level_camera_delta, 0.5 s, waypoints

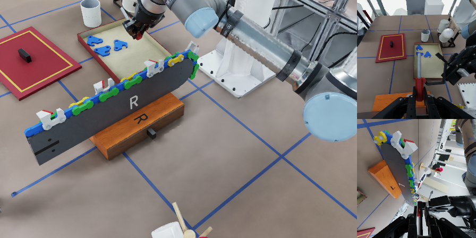R -45 611 968, -20 32 -93, 28 -89 -37, 22. L -86 624 892, -31 86 40, 79 0 61, 20. Camera 904, 5 75 66, 100 -7 0

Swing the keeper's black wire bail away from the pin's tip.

R510488530500500500499 L500500499500500500480
